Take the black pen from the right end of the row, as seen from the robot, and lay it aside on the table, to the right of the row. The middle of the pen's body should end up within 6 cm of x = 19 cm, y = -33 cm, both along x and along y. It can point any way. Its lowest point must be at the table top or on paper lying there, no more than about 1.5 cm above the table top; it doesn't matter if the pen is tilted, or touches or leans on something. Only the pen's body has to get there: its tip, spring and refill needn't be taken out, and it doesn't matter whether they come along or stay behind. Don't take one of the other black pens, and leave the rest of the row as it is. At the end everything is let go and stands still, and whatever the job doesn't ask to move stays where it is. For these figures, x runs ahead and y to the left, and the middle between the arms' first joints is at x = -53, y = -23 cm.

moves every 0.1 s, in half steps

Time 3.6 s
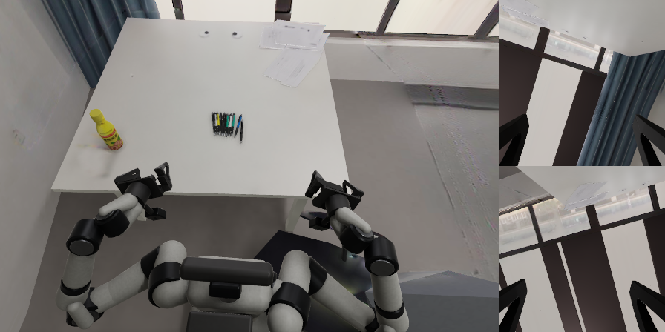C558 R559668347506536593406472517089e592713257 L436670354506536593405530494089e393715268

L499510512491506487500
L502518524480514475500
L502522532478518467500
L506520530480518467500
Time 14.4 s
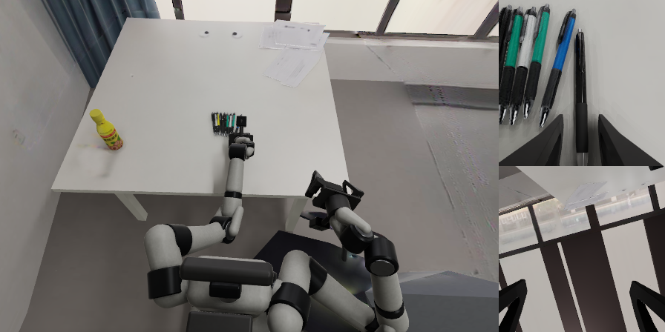C558 R559668347506536593406472517089e592713257 L497753445503563577600500496029e483729328

L500510504
L498510502
L498512500
L498514500
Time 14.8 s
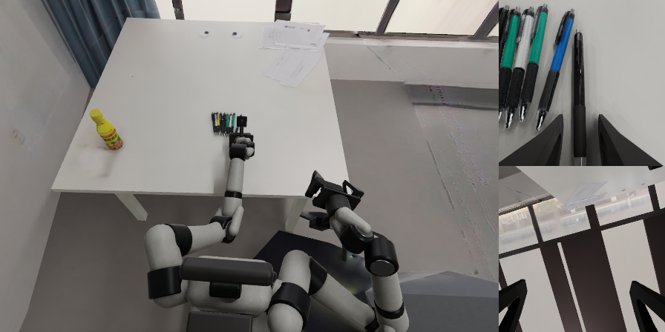C558 R559668347506536593406472517089e592713257 L497753446503563578600500496029e483729329

L498518498
L498520498
L496524496
L500500500500500500500
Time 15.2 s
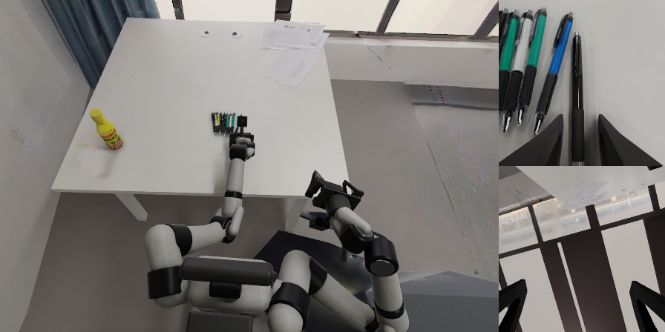C558 R559668347506536593406472517089e592713257 L497753447503562579600500496029e483729329

L500500500
hold
L500504498
L498502498500500500471
L498500498500500500471
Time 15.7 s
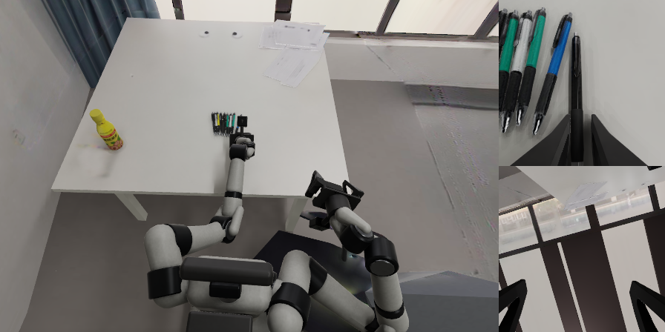C558 R559668347506536593406472517089e592713257 L497753447503562579600500496013e483729329

L498502498498500500483
L500500500500500500492
L500500500500500500492
L500500500500500500492
L504478500
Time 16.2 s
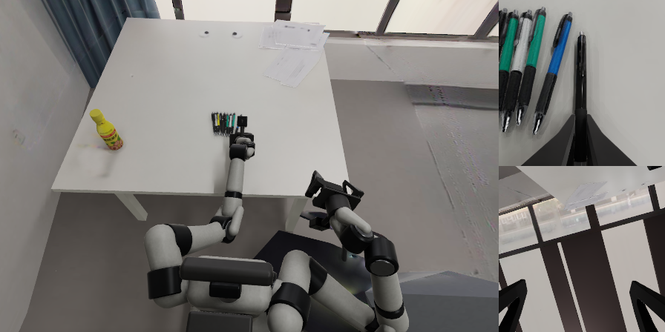C558 R559668347506536593406472517089e592713257 L497753446503562578600500496009e483729329

L508456499500504500492
L522446499500512500492
L542444501502520502492
L558466498500528502492
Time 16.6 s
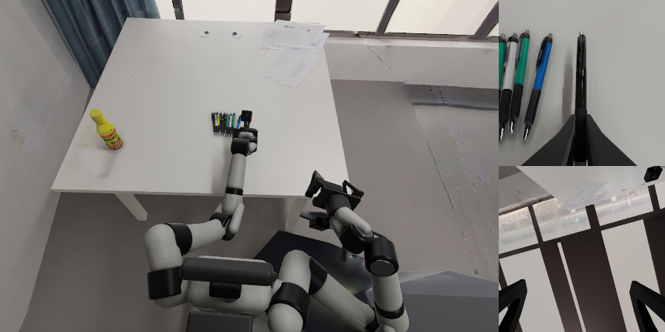C558 R559668347506536593406472517089e592713257 L504744446512562578599499485009e482726331

L564486496498532502492
L568508494496532502492
L560516494498528504492
L544514497500522502492e473494516
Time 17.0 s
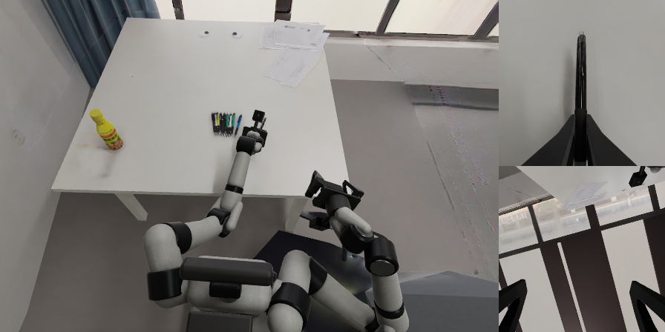C558 R559668347506536593406472517089e592713257 L517745445528564572594498465009e479725333

L530516500502516502492e473496514
L512520505502510504492
L510520503502508504492
L514516501500508502492
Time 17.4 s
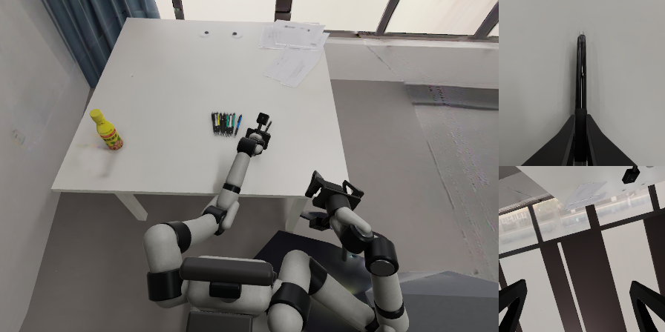C558 R559668347506536593406472517089e592713257 L521749445533564569591499458009e476724335

L514510501502506500492
L510504501
L506508502502504500492
L506514500
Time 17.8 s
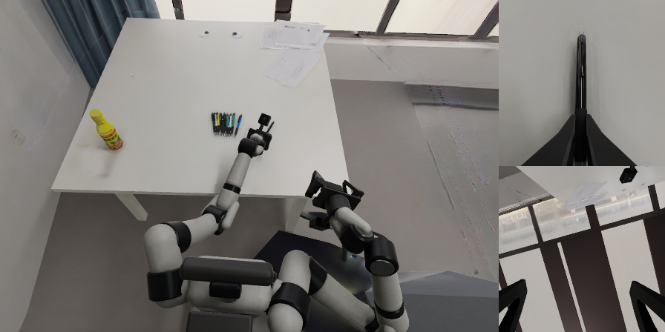C558 R559668347506536593406472517089e592713257 L523750445535563569589499455009e476724335

L506518500
L506512500500502502492e490496505
L504510500e490496505
L496500504
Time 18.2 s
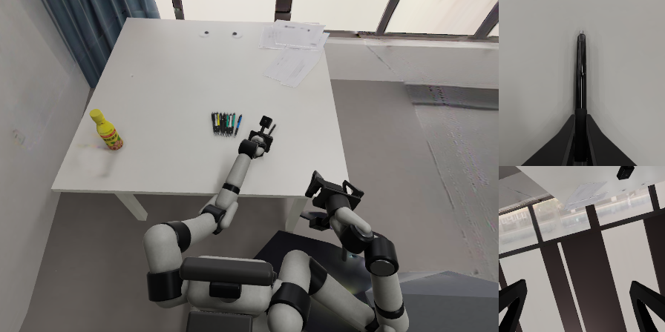C558 R559668347506536593406472517089e592713257 L525753444537564567588498453009e475724335

L494496506
L494498504
L494498504
L494498504
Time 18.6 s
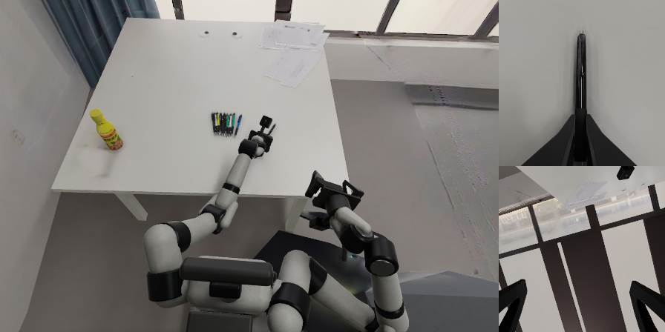C558 R559668347506536593406472517089e592713257 L524753444536564568589499454009e475724336

L496498504
hold
hold
L500500500500500500524
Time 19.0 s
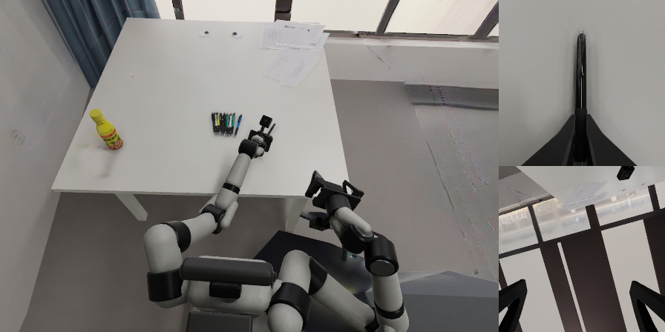C558 R559668347506536593406472517089e592713257 L524752445536564568589500454010e475723336

L502502498498500500524
L500490496498500500520
L499480492
L491452479
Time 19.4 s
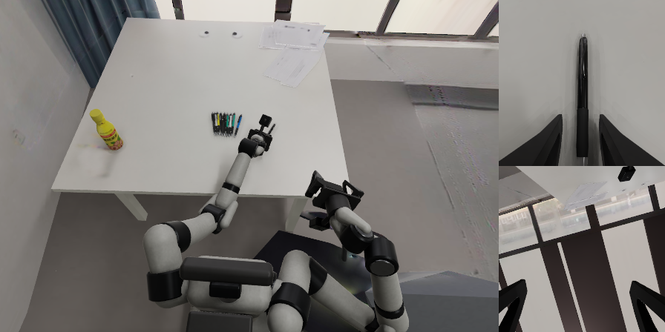C558 R559668347506536593406472517089e592713257 L523749444535565568589500454031e474724335

L486430467
L482436461
L479458457
L486490471
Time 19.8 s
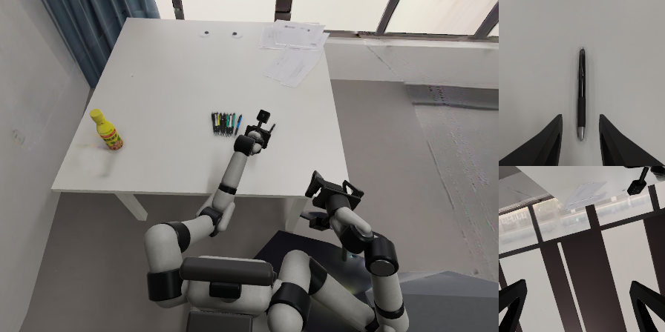C558 R559668347506536593406472517089e592713257 L520736438535563569589500454031e472726334

L493506486
L500510494
L502508494
L502506494
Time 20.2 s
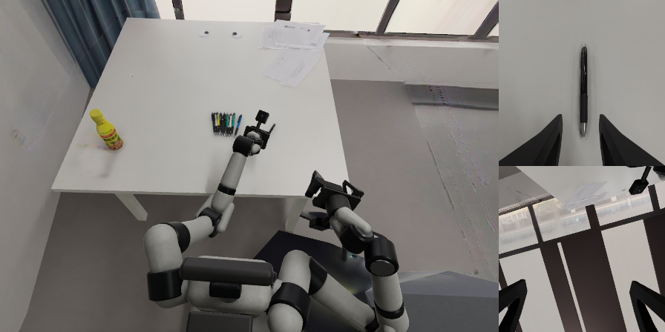C558 R559668347506536593406472517089e592713257 L519737437535564569589500454031e472727334

L504506494
L502506496
L502502498
hold
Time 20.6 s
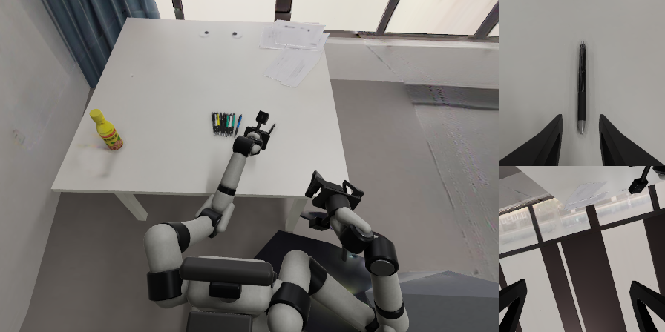C558 R559668347506536593406472517089e592713257 L520737436535564568589500454031e472727334

hold
hold
hold
hold
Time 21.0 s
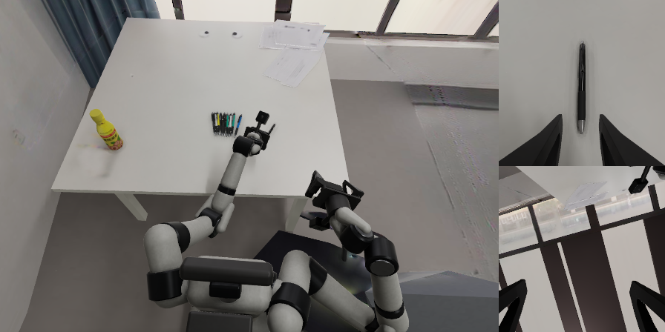C558 R559668347506536593406472517089e592713257 L520737436535564568589500454031e472727334

hold
hold
hold
hold
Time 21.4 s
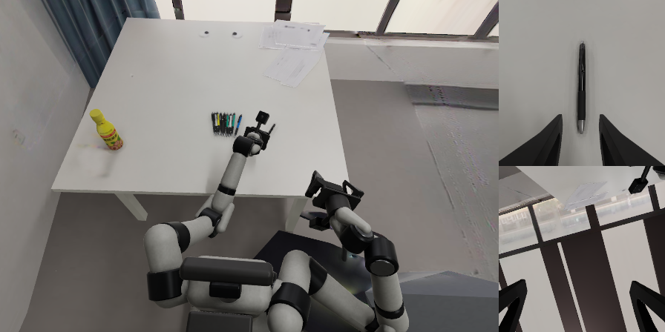C558 R559668347506536593406472517089e592713257 L520737436535564568589500454031e472727334

hold
hold
hold
hold
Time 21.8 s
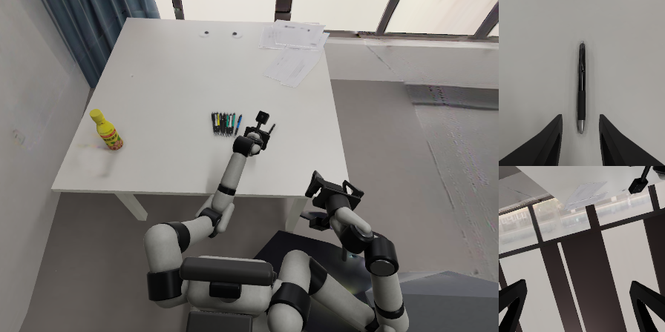C558 R559668347506536593406472517089e592713257 L520737436535564568589500454031e472727334

done
